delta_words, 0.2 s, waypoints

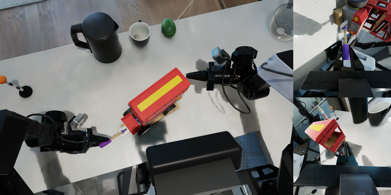R 156 660 261, -96 26 11, 23 49 84, 0. L -144 712 36, 84 54 5, 48 -80 37, 17. Camera 816, 0 96 27, 100 0 0

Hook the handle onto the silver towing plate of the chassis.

R right 0 tipaway 0 L left 5 down 6 near 5 tipaway 2 tipright 4 close 17
